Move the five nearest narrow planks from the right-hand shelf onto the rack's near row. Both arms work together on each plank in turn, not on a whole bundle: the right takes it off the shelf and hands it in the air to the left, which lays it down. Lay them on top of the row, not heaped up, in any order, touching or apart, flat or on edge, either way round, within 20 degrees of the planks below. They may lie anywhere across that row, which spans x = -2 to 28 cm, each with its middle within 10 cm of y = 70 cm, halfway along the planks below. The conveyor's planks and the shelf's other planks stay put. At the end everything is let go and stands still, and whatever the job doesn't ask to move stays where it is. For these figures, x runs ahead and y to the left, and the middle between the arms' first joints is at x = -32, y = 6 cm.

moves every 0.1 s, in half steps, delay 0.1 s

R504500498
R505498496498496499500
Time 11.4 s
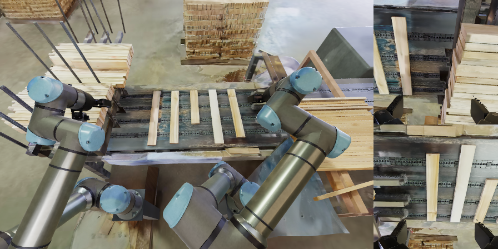C558 R580655375500588548400502496087 L394654370498587549400500496088

R523496484491486499500
R537490474487478498500
R569488456486464500500
R586486445484454501500
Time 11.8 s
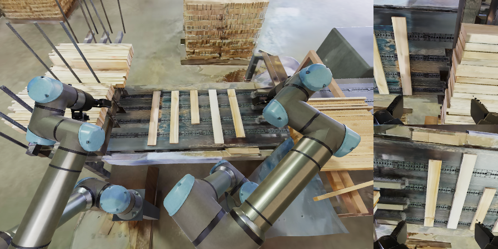C558 R584655373497590544401502489087 L394654370498587549400500496088

R609486429489446505500
R615488424492444509500
R620492417504444512500
R620494417509444516500
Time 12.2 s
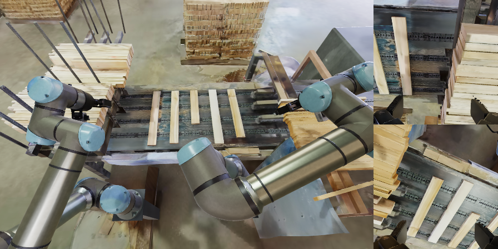C558 R604652359480592533411497455087 L394654370498587549400500496088

R618498414519448515469
R617498411523450516469
R612498407534454514471
R609498405541456514486
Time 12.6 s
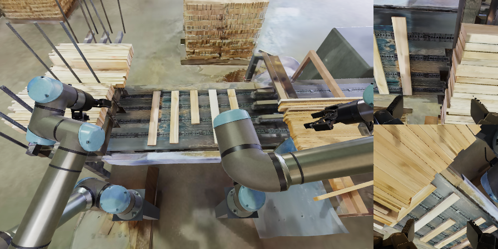C558 R625652343460585533431496427063 L394654370498587549400500496088

R606498403549462510500
R605498400555464509500
R603498396562472501500
R600498394566476497500
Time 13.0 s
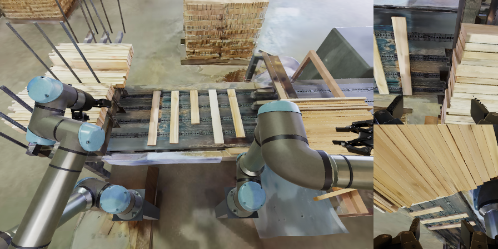C558 R645651325445570546451518415056 L394654370498587549400500496088

R596496392570484490500
R595496390572488487500
R594500388575496479500
R593502387574502473500
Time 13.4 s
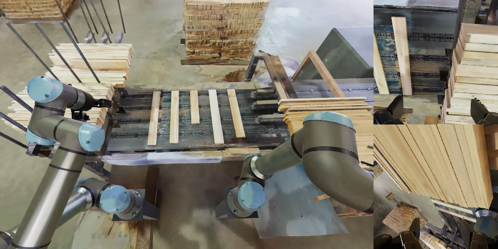C558 R662651306443548567462557427056 L394654370498587549400500496088

R585514394575510464500
R578524401573516461500
R559540424569522456500
R548546441564526452500
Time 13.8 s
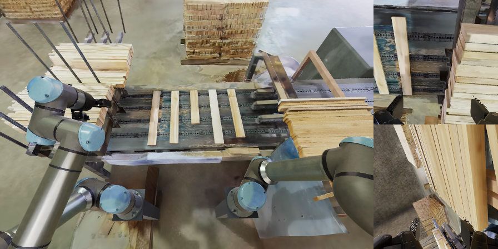C558 R677653287456522587476590465056 L394654370498587549400500496088

R527544468551526457500
R516538480540524467500
R505524493522516481500
R502514497512510489500
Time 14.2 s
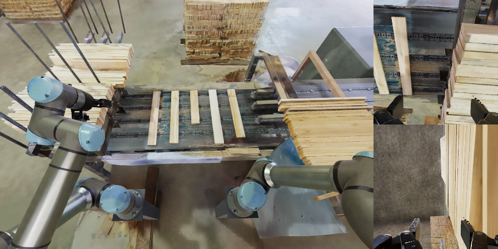C558 R682660281472504596495600494056 L394654370498587549400500496088

R502506501503504495500
hold
hold
hold
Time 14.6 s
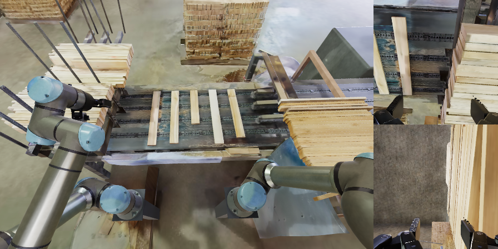C558 R682662281476500597500600500056 L394654370498587549400500496088

hold
R500506500 L511492502
R499514502 L522486503
R500546507 L543472508
R502574511 L556464510
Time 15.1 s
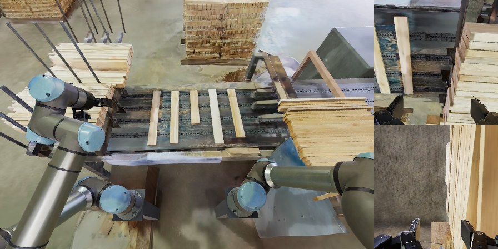C558 R682664281476500597501600500056 L397653370498587549400500496088

R503594514 L565456511
R503594514 L565456511
R500568510 L552466509
R500540507 L540474508
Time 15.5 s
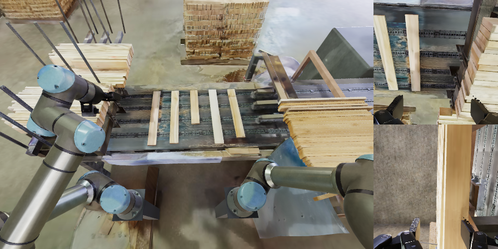C558 R682678283476500597501600500056 L407646372498587549400500496088

R501514503 L518488505
R502508501 L508494503
hold
hold
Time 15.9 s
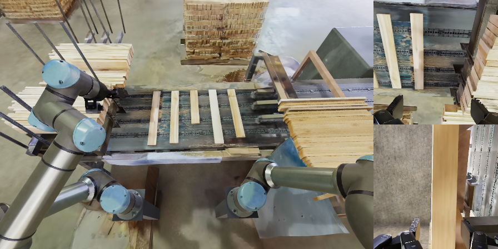C558 R683683284476500597501600500056 L412643373498587549400500496088

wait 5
R498500506
R498500511
R493500524
R491500535
R490500532
R494500523
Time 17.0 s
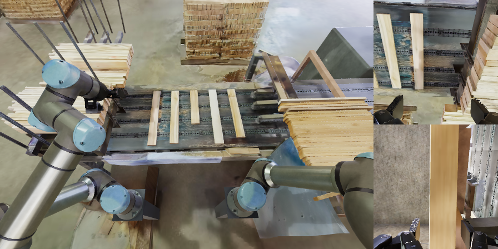C558 R682683288476500597500600500056 L412643373498587549400500496088

R496498509500500500460
R498498506500500500460
R499498502500500500460
R499498502500500500461
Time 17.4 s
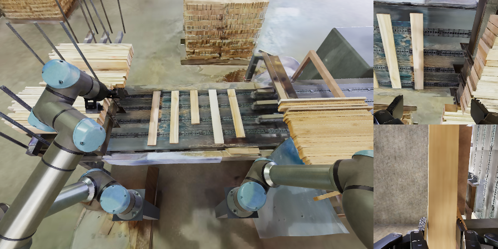C558 R681683290476500597500600500038 L412643373498587549400500496088

R499498502500500500464
R498498499500500500464
R499492497500500500464
R500486493
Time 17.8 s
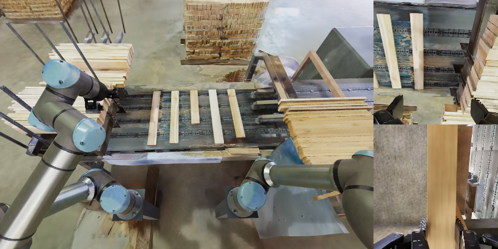C558 R681683290476500597500600500037 L412643373498587549400500496088

R500456493
R502432494
R500398500
R501384503
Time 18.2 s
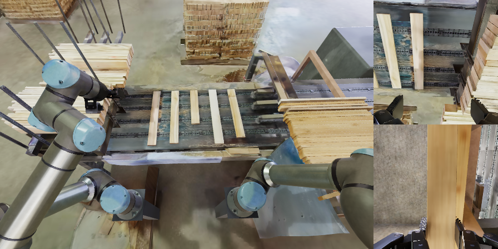C558 R681674289476500597500600500037 L412643373498587549400500496088

R498388520500496500490
R501404534500494500490
R496440565500488500490
R495464584498486499490
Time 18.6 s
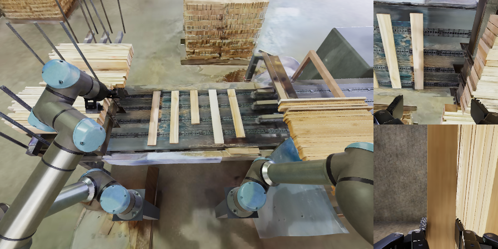C558 R681656294474500596500600500037 L412643373498587549400500496088

R485490614500480500490
R480494625500478500490
R468498635500476500490
R460498635500476500490
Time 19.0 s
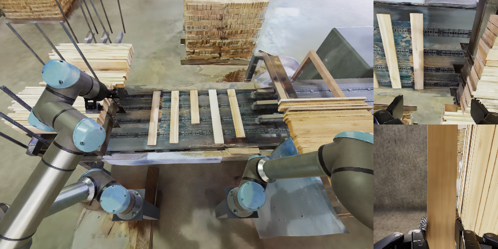C558 R679653314462500592500600500037 L412643373498587549400500496088

R448500636500476500490
R441500635500476500490
R432500630500476500490
R428500625500476500490
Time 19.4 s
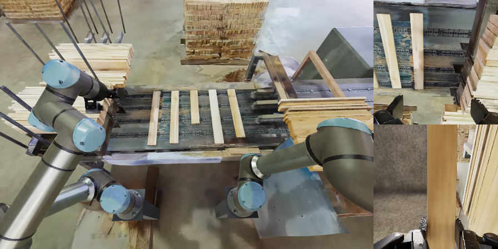C558 R669653339448500585500600500037 L412643373498587549400500496088

R419500621500476500490 L503500499
R414500618498476499490 L504500501
R405500614500476500490 L520500499
R401500609500476500490 L533500501
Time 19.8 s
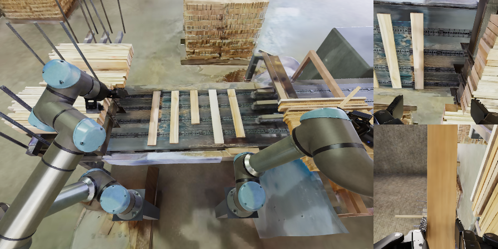C558 R654653361436500576500600500037 L412643373498587549400500496088

R394500604500476500490 L562500501500502500460
R389500601500476500490 L579500501500502500460
R382500594500476500490 L607500500500502500460
R378500589500476500490 L620500502500502500472
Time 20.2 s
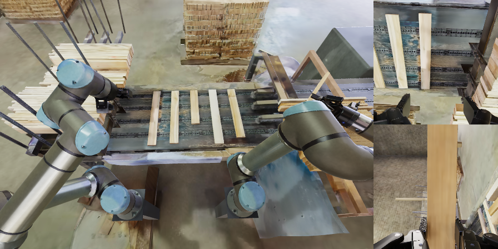C558 R635653380425500566500600500037 L424643373498587549400500497065

R373498582500476500490 L631502503500502500487
R368500579500476500490 L633502504
R364500571500476500490 L634502503
R360500566500476500490 L634500503500502500500
